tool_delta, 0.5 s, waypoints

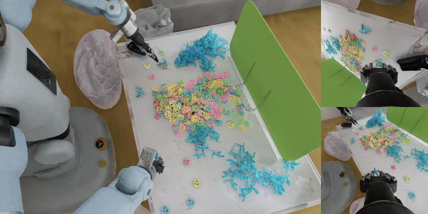R -12 944 268, 20 85 49, 93 -2 -36, 23. L -26 946 759, 55 82 -16, -46 45 77, 41. Camera 1005, 0 89 46, 100 0 0

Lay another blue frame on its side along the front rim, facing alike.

R487503510519497462487 L486507510483510500499
